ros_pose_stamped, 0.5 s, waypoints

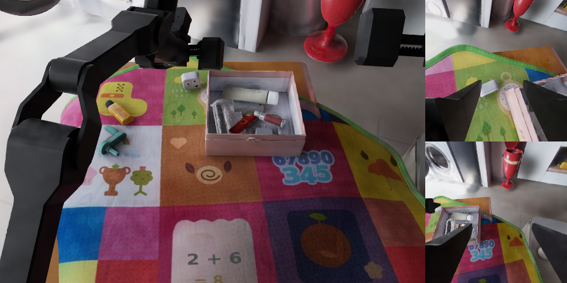R 351 -290 303, 78 -12 -61, -15 -99 0, 86. L 610 7 91, 59 -38 -71, -33 -92 21, 61. Camera -18 -5 572, 63 -3 -78, -5 -100 0
right_pose: {position: {x: 0.3509, y: -0.2898, z: 0.3033}, orientation: {x: 0.895, y: -0.068, z: 0.439, w: 0.034}}
right_gripper: {position: 0.0859}
left_pose: {position: {x: 0.6105, y: 0.0071, z: 0.0906}, orientation: {x: 0.917, y: -0.120, z: 0.345, w: 0.160}}
left_gripper: {position: 0.0609}

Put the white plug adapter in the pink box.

right_pose: {position: {x: 0.3509, y: -0.2898, z: 0.3035}, orientation: {x: 0.896, y: -0.068, z: 0.438, w: 0.028}}
right_gripper: {position: 0.0855}
left_pose: {position: {x: 0.6216, y: 0.0286, z: 0.0860}, orientation: {x: 0.915, y: -0.116, z: 0.349, w: 0.167}}
left_gripper: {position: 0.0622}
